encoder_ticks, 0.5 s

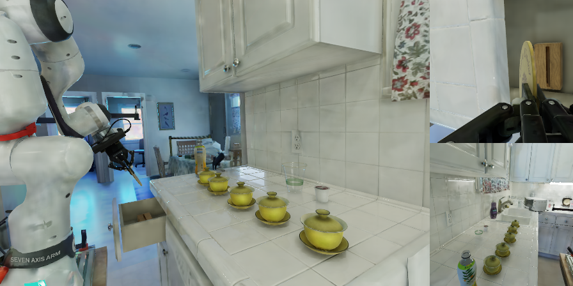R joints 61 -12 8 -146 -38 132 12, 246 383 85, 48 -12 -87, -87 9 -49, 5. Camera 149 -623 280, 47 88 -9, 88 -47 -5
2744,1909,2138,387,1613,3547,2189,5

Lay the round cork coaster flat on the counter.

2720,2007,2167,514,1442,3388,2380,0
